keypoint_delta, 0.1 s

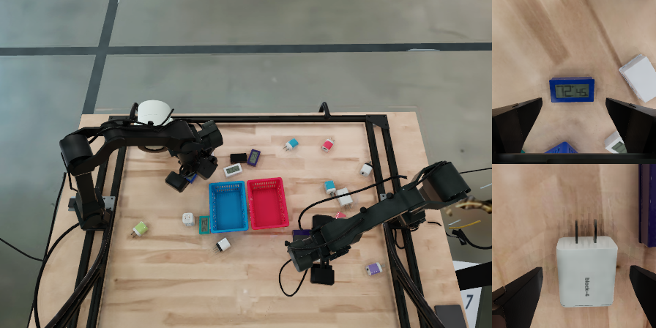R 206 1002 171, 1 100 0, 11 -1 99, 63. L -181 997 431, -2 100 0, 54 1 84, 80. Camera 1031, -1 91 42, 100 1 0

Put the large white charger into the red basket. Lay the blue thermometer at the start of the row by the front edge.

R501506501499500504498500495 L500513500501500499501500499
